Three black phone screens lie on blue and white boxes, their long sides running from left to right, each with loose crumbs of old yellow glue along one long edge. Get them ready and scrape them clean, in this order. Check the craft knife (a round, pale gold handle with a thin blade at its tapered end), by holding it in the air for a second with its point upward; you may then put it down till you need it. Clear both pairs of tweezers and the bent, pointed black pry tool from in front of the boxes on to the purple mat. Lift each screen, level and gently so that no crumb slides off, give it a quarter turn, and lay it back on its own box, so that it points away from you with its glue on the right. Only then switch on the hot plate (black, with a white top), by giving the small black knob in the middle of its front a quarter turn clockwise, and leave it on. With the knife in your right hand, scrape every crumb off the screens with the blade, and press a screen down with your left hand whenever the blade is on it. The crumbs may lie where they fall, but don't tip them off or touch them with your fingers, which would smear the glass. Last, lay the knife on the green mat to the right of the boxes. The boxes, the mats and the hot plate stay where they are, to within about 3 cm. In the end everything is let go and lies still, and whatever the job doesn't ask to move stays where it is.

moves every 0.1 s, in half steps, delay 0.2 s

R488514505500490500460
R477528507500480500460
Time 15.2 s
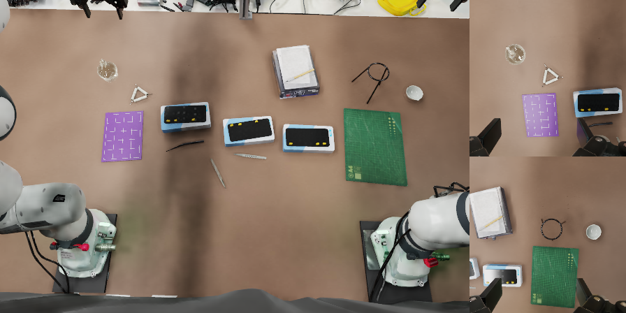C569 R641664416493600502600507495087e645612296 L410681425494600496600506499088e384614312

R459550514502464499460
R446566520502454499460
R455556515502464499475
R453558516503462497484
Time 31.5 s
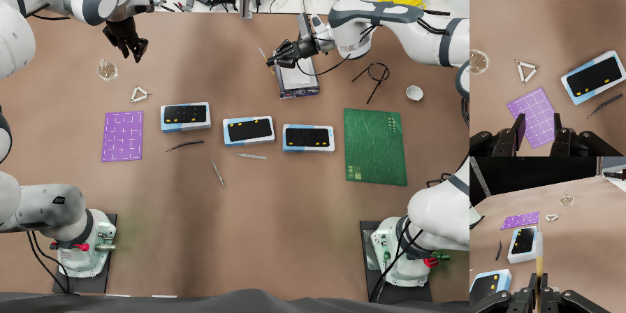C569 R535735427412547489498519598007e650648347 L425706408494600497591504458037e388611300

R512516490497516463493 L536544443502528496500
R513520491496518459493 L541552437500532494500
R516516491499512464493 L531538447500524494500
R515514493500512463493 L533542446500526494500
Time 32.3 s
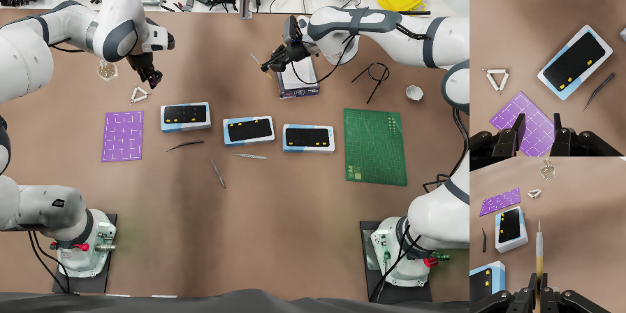C569 R531741426425566496517525595007e638641342 L436722395495600498575502434037e389610296

R517510496500516463493 L534542445500528494500
R517512496500518460493 L539550438500532494500
R517504499503514466493 L531538450500524494500
R511502501504514468493 L532542449502526496500
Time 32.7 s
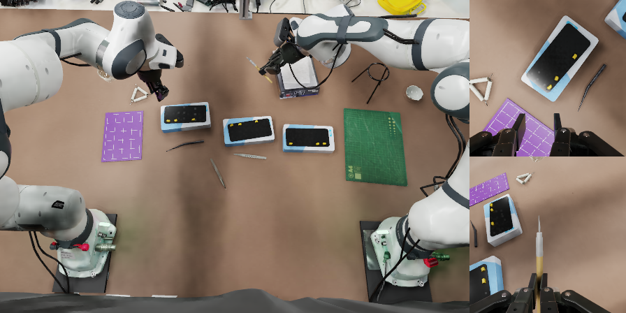C569 R530745424436577498528525593007e631639339 L442731388496600499564502423037e390610295

R513500502503514466493 L537548448500528494500
R512504505502518462493 L543558442500534494500
R511496509504514471493 L535546452499526496500
R505494509502514472493 L538552452499526496500
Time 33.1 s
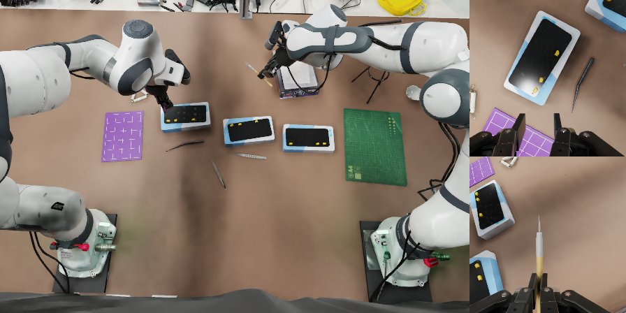C569 R530749422447585500537523590007e625638337 L446738381497600500553502415037e391611295

R506496508501514470493 L541556452499528496500
R509500508499516464493 L546566445498534494500
R508494509501512470493 L536554456497526497500
R502496512500514469493 L532562460497526497500
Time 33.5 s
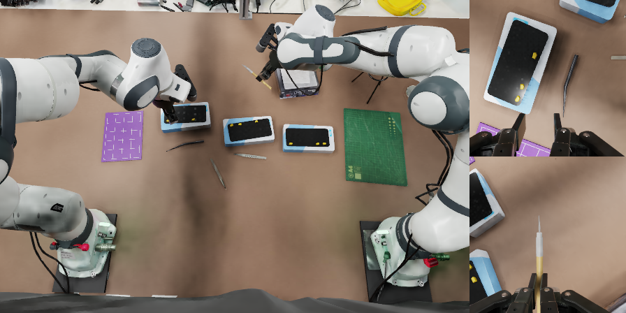C569 R529751421458591501546520587007e619639334 L452745374499600501541501409037e392611297

R500502513500516466493 L530568467499526498500
R500506516500516466493 L525568471502524499500
R494514518500520460493 L524576472500520500500
R490522519501522455493 L522582476500516500500
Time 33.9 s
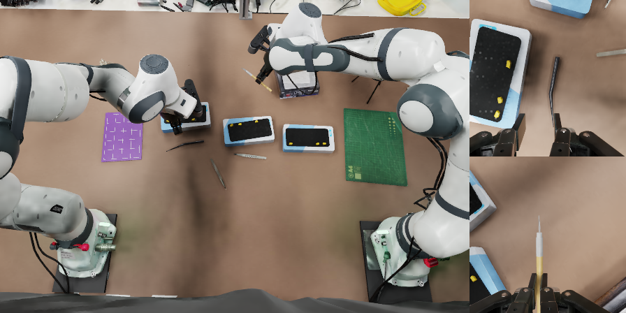C569 R528752419471596500554516583007e612640332 L456754368500600500530500405037e394612302

R490542522500522453493 L517586483500510500500
R485558526502520456493 L514588488
R490572532504516468493 L509576492
R496580538508512475493 L506562495
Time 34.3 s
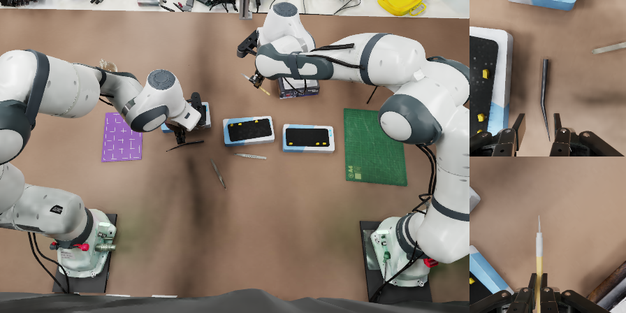C569 R526757416490599497564509576007e605646332 L458765366500600501523501403037e395615312

R504556539509506482493 L507538499
R510544539510504487493 L510518502
R510532536509502489493 L510506505
R510526533511502491493 L510500505
